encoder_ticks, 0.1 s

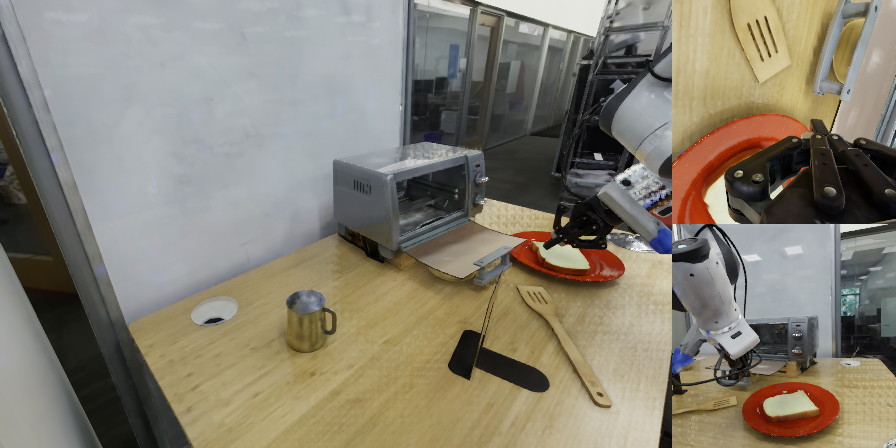R joints -17 10 -10 -140 92 153 -38, 491 -214 96, 58 17 -79, 77 21 61, 0. Camera 299 564 444, 70 -58 -41, -64 -77 -1
1849,2164,1938,452,3093,3793,1619,0

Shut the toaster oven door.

1838,2210,1938,498,3139,3766,1572,0
